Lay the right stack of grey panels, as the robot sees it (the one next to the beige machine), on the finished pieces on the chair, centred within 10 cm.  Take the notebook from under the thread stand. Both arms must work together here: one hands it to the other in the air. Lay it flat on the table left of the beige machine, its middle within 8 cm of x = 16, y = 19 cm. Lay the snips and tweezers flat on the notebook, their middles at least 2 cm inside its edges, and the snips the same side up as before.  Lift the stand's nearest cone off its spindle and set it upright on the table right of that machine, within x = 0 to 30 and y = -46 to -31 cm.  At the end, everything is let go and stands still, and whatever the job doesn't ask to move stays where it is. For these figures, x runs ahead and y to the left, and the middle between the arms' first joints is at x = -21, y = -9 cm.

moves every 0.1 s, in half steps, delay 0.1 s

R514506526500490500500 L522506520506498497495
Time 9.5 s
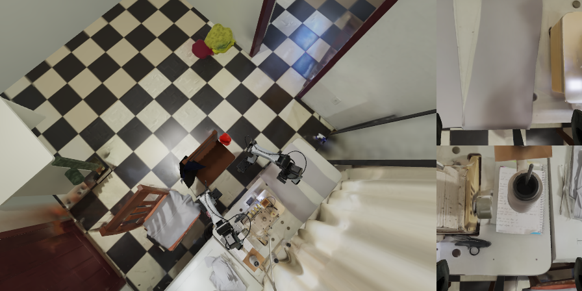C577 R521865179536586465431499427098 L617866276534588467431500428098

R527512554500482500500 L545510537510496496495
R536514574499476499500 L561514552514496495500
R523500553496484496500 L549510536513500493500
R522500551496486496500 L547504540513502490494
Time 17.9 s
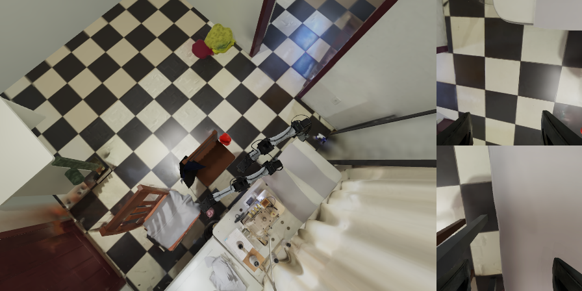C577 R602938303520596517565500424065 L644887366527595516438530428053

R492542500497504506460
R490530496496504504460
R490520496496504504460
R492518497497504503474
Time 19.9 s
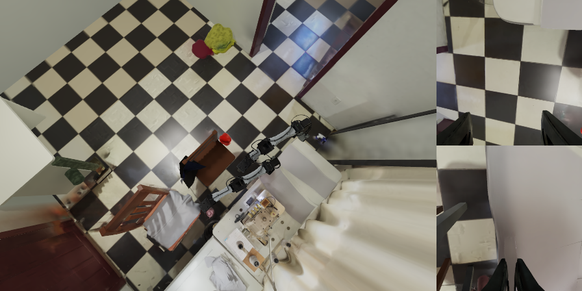C577 R597927299526596503570483430008 L644887366527595516438530428053

R514438497502496484492
R514438497502498484492
R513444499502498487492
R510458502502498490492
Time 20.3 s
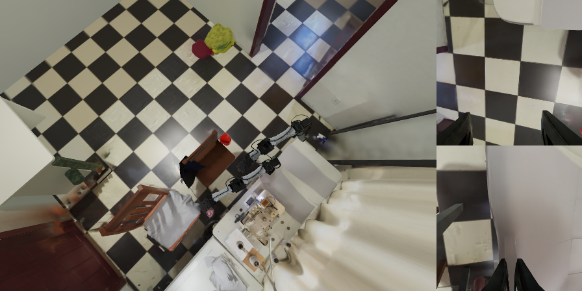C577 R598924298530595503569480431008 L644887366527595516438530428053

R506478500
R500494500
hold
hold
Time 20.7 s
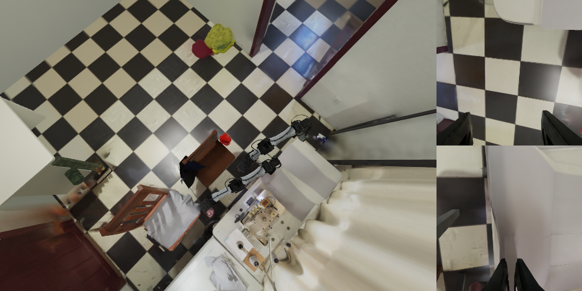C577 R599919298533594504569478431008 L644887366527595516438530428053

hold
R500506500
R500506500
R500506500
R500506500
R500506500
R500506500
R511474489492498489492
R523444478483494474492
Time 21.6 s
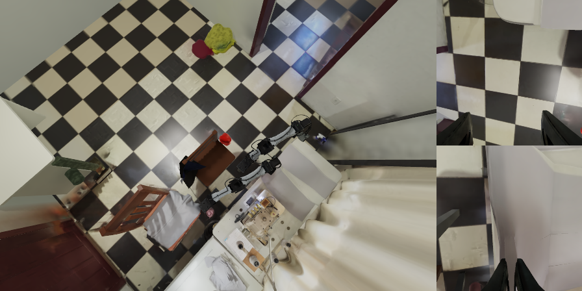C577 R599919298534594503569478431008 L644887366527595516438530428053

R534416469475492463492
R537390464472490454492
R535386461470488454492
R530394457467488457492
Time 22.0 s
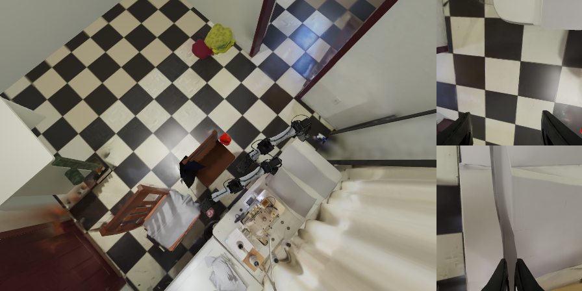C577 R606907295551586497565459436008 L644887366527595516438530428053

R528406454462490461492
R526416452461490463492
R528416454461490463492
R525412451461490463492
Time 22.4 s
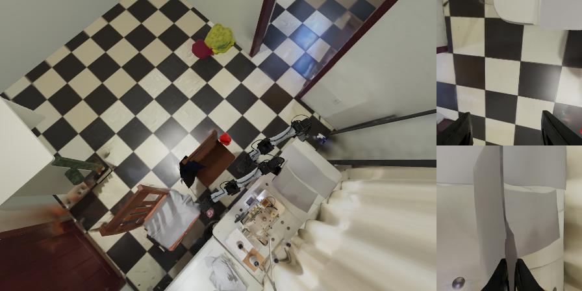C577 R613890290571570490555436447008 L644887366527595516438530428053

R525408448460492464492
R522412448461492465492
R521414447459494467492
R519418445459496467492
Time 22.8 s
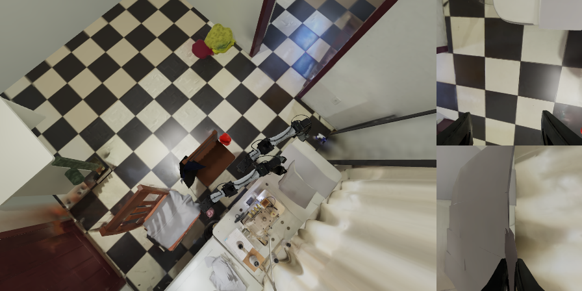C577 R618873287587548487540417460008 L644887366527595516438530428053

R515416449459496467492
R509418455458496468492
R503418460462494470492
R502418465467490468492
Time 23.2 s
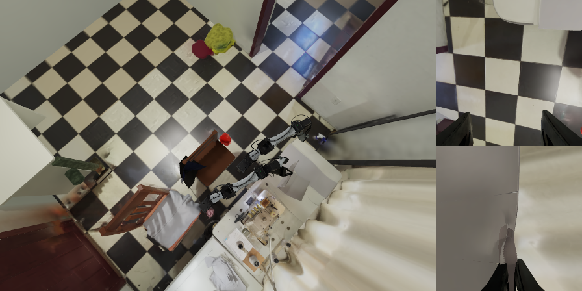C577 R623856283596523486519405475008 L644887366527595516438530428053

R499418473469486468492
R495418483472480468492
R489416497474476467492
R484414507475474466492
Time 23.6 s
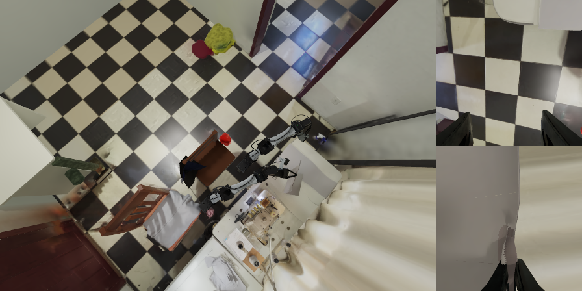C577 R623840279599499489497401486008 L644887366527595516438530428053

R477414514476472464492
R471414517476472464492
R464412518476472464492
R457410519478472463492
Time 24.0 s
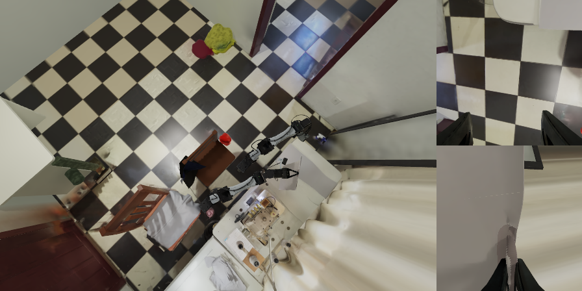C577 R620823280597476502476403492008 L644887366527595516438530428053

R446406522484466469492
R439406523489460477492
R425394523495454480492
R412378524500452477492
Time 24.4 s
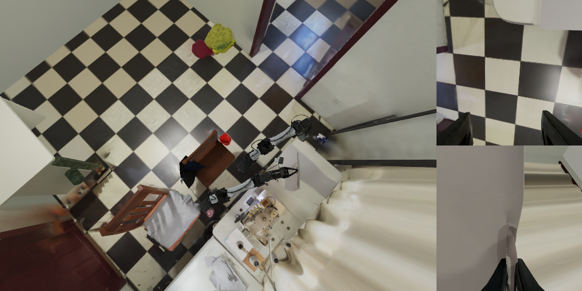C577 R614810284591464519464407494008 L644887366527595516438530428053

R395364524505448476492
R388364525506448477492
R385372522507448479492
R388380522506448480492
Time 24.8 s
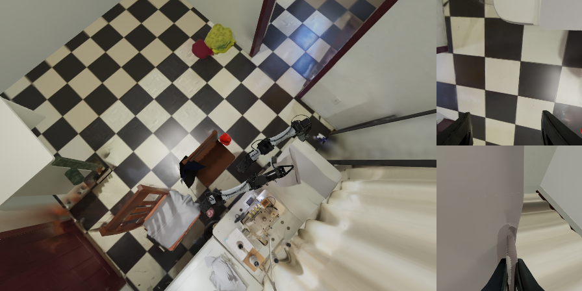C577 R600790287580454538457411484008 L644887366527595516438530428053

R391394514505448482492
R391402505505448482492
R391414488503458486492
R389420480503470489492
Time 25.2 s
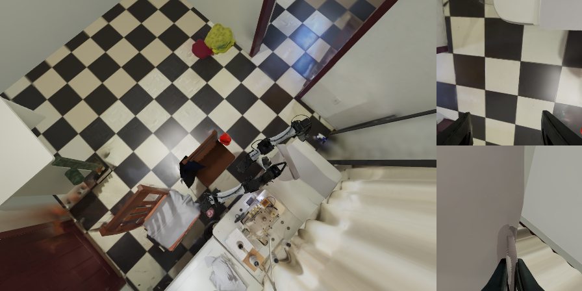C577 R584772289564445554453417471008 L644887366527595516438530428053

R397432469503486492492
R404440459503500492492
R420450455504508493492
R431460449504514493492
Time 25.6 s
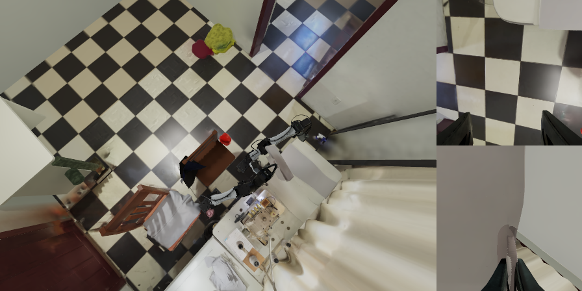C577 R567761285557442558451419467008 L644887366527595516438530428053

R441466443503520494492
R447472437504522496492
R470482451503518497492
R472486451504520499492
